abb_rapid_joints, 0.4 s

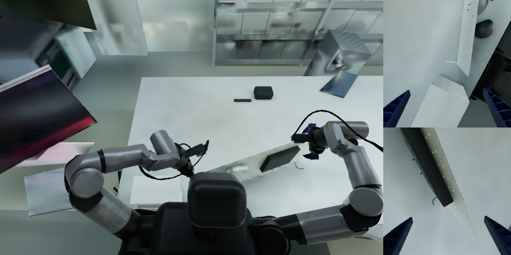R joints 60 -115 -71 -80 68 -74 1, 419 -502 402, 34 3 -94, 94 -5 33, 102. L joints 14 152 50 -128 -41 -45 -89, 290 55 411, 18 -29 -94, -87 -49 -2, 102. Camera -103 23 1306, 56 3 -83, 2 -100 -2
T_ROB_R: MoveAbsJ [60.1,-115.1,-71.4,-80.0,68.5,-73.8,1.0], vmax, fine, tool0;
T_ROB_R: g_MoveTo 102.2;
T_ROB_L: MoveAbsJ [14.4,152.0,49.8,-127.8,-40.9,-44.7,-89.5], vmax, fine, tool0;
T_ROB_L: g_MoveTo 102.2;

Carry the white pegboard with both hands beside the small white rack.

T_ROB_R: MoveAbsJ [60.9,-121.4,-70.8,-72.0,67.7,-76.5,-4.7], vmax, fine, tool0;
T_ROB_L: MoveAbsJ [16.2,156.2,52.9,-124.9,-39.0,-44.3,-89.2], vmax, fine, tool0;
